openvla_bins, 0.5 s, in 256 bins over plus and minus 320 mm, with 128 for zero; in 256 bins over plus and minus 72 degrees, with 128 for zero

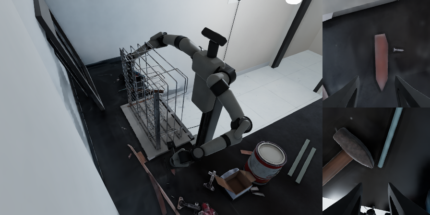R -264 -230 1618, 2 72 69, -71 -48 52, 32. L 61 321 1053, -12 41 90, 97 -15 20, 46. Camera 1033, 0 -72 -70

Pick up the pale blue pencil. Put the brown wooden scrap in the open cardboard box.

111 130 125 124 139 150 92 128 128 130 128 128 128 130
